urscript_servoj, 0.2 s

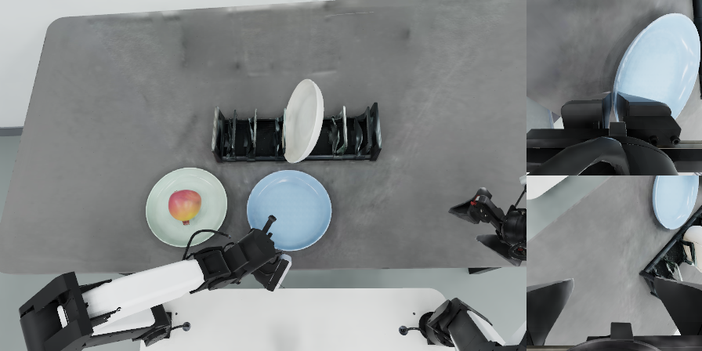R joints -37 68 63 -88 -34 -4, 183 -321 176, 29 48 -83, 46 69 56, 87. L joints -62 78 33 -17 -14 68, 182 65 22, 43 -29 -85, 70 -49 52, 5. Camera -1 0 916, 36 8 -93, 2 -100 -7
servoj([-0.6532, 1.1867, 1.1011, -1.5367, -0.5944, -0.0754]) # right
rq_move(2) # right
servoj([-1.0791, 1.3643, 0.5838, -0.2932, -0.2494, 1.1877]) # left
rq_move(239) # left

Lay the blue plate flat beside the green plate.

rq_move(0) # right
servoj([-1.0781, 1.3643, 0.5828, -0.2907, -0.2477, 1.1883]) # left
rq_move(255) # left
